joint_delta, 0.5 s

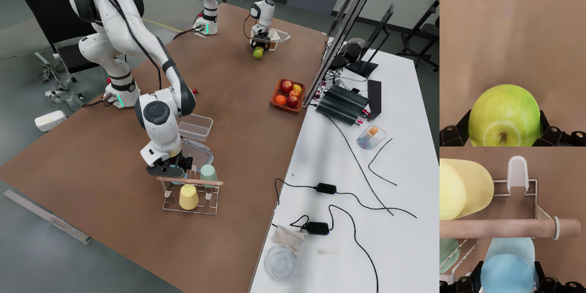R joints -22 29 -12 -99 12 125 30, 564 -875 136, 1 8 -100, -93 -36 -4, 64. L joints -6 21 -12 -130 9 151 54, 518 378 33, 0 0 -100, -98 -20 0, 78. Camera 844 -1189 863, -20 56 -81, 90 43 8

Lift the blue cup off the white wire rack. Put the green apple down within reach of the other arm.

R504461494518487445511461 L484422480479469444447460
